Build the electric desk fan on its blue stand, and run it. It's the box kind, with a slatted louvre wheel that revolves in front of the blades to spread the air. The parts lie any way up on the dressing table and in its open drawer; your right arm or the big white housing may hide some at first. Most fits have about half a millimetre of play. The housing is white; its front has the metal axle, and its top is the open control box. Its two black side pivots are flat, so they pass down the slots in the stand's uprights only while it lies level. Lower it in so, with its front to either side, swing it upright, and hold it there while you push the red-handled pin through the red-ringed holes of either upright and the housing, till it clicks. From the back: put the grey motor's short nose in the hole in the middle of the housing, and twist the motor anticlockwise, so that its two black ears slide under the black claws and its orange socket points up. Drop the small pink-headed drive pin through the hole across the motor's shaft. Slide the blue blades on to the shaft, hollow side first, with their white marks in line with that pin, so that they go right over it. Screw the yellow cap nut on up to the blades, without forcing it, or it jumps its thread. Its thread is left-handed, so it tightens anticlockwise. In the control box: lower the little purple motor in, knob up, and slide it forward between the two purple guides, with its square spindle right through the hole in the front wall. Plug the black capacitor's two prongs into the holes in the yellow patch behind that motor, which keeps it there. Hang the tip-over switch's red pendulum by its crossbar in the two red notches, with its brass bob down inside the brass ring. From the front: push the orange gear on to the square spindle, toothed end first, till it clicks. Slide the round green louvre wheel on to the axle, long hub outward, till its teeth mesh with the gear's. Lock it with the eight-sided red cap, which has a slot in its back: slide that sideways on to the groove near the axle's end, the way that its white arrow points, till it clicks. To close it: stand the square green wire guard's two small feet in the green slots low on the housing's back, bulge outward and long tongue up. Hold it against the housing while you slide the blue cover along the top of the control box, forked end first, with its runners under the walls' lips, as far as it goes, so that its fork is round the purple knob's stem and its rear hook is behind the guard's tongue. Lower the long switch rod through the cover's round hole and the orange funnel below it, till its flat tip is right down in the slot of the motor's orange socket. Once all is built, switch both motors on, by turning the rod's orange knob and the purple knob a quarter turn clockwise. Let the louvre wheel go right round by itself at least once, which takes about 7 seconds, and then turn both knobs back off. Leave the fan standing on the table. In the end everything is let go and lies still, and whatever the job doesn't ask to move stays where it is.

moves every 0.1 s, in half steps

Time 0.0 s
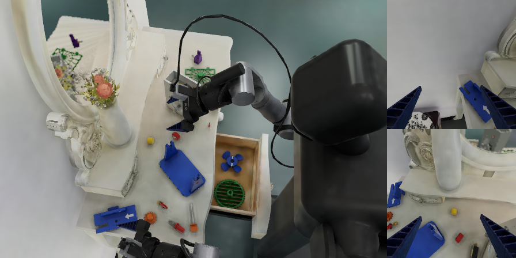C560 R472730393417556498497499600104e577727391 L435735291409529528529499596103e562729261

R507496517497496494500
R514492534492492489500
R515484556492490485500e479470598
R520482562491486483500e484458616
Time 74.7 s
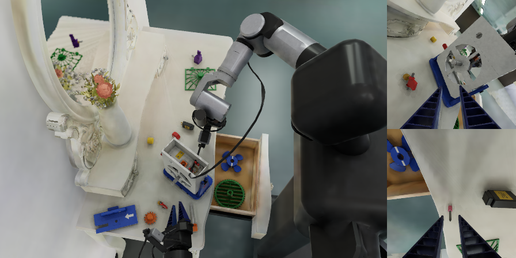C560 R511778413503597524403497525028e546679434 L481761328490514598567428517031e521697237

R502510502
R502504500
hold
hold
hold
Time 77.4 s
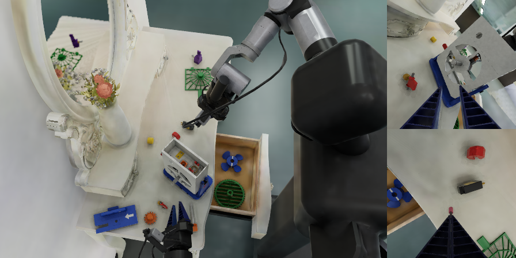C560 R506772413471595496421478558003e567666446 L481761328490514598567428517031e521697237

R502504500481518519498
R500504500479518520498
R504506499479520520498
R504506501479520522498
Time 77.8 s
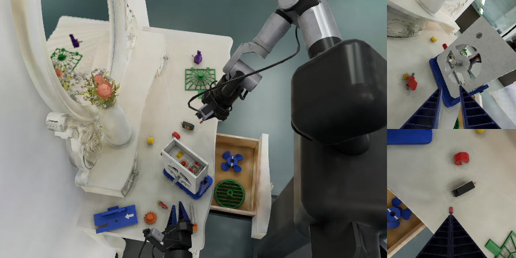C560 R504772413454588487434476572003e576664448 L481761328490514598567428517031e521697237

R506508499479518520498
R506508501481518519498
R505508503481520521498
R506510501479520520498
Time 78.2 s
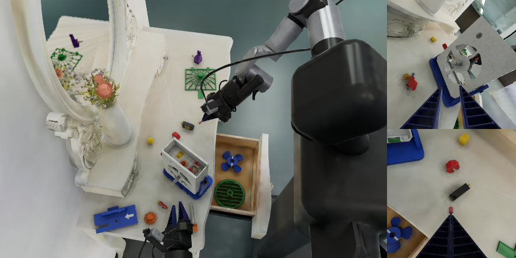C560 R504773413438576481449478583003e586669448 L481761328490514598567428517031e521697237

R507508505479520520498
R505506505479522520498
R505508507479522520498
R503508508479522522498e591578447
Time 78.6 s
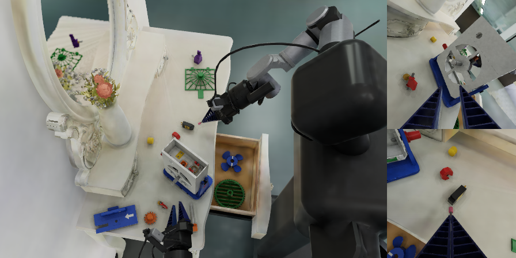C560 R503774412424561480464486592003e603683441 L481761328490514598567428517031e521697237

R504508510479522522498
R504506510479522522498
R504508510481522519498
R503508508481522519498
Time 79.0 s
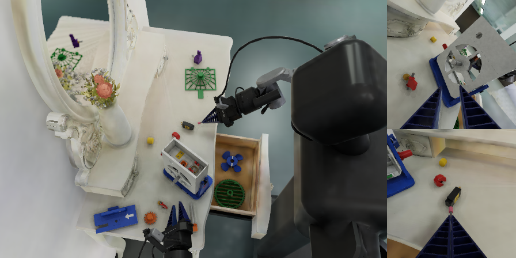C560 R503774413412545484480496598003e617697427 L481761328490514598567428517031e521697237

R503514508490512512498
R505522507
R501518504
R498514500
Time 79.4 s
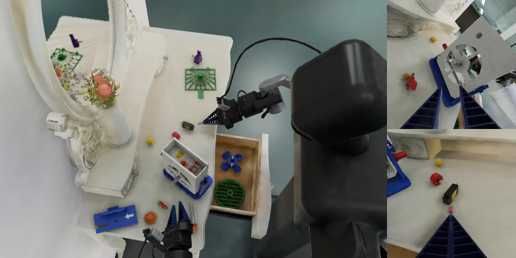C560 R504778414410542486484498599003e619703421 L481761328490514598567428517031e521697237

R500514500
R500514500
R500514498
R500512498
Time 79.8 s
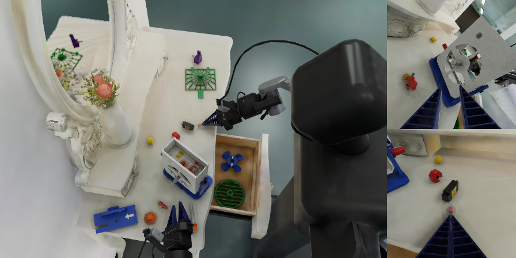C560 R504781414410542486484498599003e618705420 L481761328490514598567428517031e521697237

R502506500
hold
hold
hold
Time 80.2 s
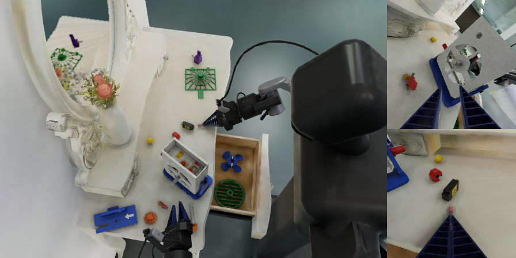C560 R504781414410542486484498599003e618705420 L481761328490514598567428517031e521697237

R500500500500500500528
R500500500500500500528
R500500500500500500518
hold
